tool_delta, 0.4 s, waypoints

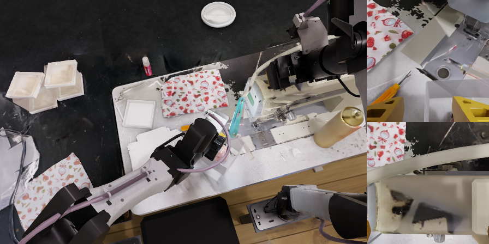R 235 479 342, -12 88 46, 97 0 26, 94. L 55 685 277, 46 63 63, 80 2 -60, 38. Camera 780, -5 91 41, 100 5 0

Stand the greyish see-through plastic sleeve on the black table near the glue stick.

R500500500 L499500501499500499496
